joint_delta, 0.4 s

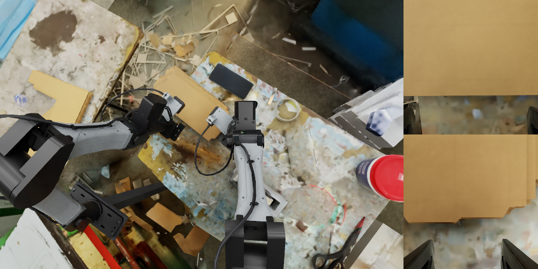R joints 30 154 112 -34 -18 -49, 436 45 52, 4 38 -92, 99 -15 -1, 55. L joints -5 122 47 10 1 4, 377 237 59, 40 -5 -91, -14 -99 -1, 91. Camera 361 -26 807, 2 19 -98, 51 -85 -15

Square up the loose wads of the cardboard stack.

R500503503495500499501 L506512498508507503501
